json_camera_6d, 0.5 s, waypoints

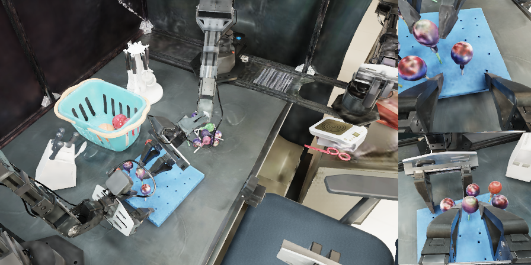R -148 103 852, -74 67 -9, -61 -60 51, 24. L -153 186 859, 57 -4 82, 70 54 -47, 63. Camera 782, 1 -68 -73
{"right": {"position": [-0.148, 0.103, 0.852], "rotation": [-0.291, -0.434, -0.853, -0.611, -0.602, 0.515], "gripper": 0.024}, "left": {"position": [-0.153, 0.186, 0.859], "rotation": [0.420, -0.842, -0.338, 0.702, 0.538, -0.466], "gripper": 0.063}}

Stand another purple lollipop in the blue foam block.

{"right": {"position": [-0.148, 0.111, 0.861], "rotation": [-0.295, -0.419, -0.859, -0.614, -0.605, 0.506], "gripper": 0.000}, "left": {"position": [-0.160, 0.197, 0.863], "rotation": [0.441, -0.847, -0.296, 0.708, 0.531, -0.465], "gripper": 0.063}}
